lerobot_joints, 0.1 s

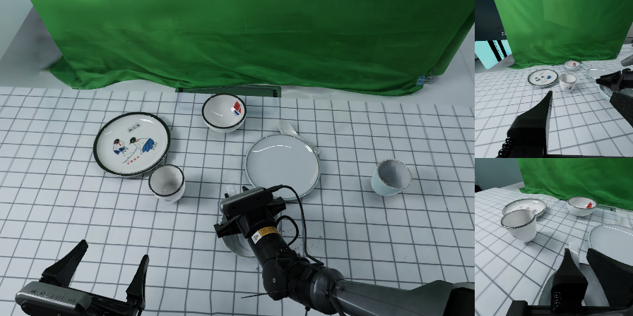R joints 60 120 -59 45 -43 -28, 338 84 61, 78 42 -47, 48 -88 0, 34. L joints -7 0 2 3 16 0, 176 273 158, 96 -13 -25, -14 -99 -5, 99. Camera 85 63 676, 49 4 -87, 8 -100 0
{"right_j1.pos": 60.3, "right_j2.pos": 120.4, "right_j3.pos": -58.7, "right_j4.pos": 45.4, "right_j5.pos": -43.0, "right_j6.pos": -28.0, "right_grip.pos": 34, "left_j1.pos": -7.4, "left_j2.pos": 0.0, "left_j3.pos": 1.7, "left_j4.pos": 3.1, "left_j5.pos": 16.2, "left_j6.pos": 0.3, "left_grip.pos": 100}

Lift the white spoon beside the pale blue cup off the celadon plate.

{"right_j1.pos": 60.6, "right_j2.pos": 119.4, "right_j3.pos": -58.1, "right_j4.pos": 45.8, "right_j5.pos": -42.7, "right_j6.pos": -28.8, "right_grip.pos": 35, "left_j1.pos": -7.4, "left_j2.pos": 0.0, "left_j3.pos": 1.7, "left_j4.pos": 3.1, "left_j5.pos": 16.2, "left_j6.pos": 0.3, "left_grip.pos": 100}
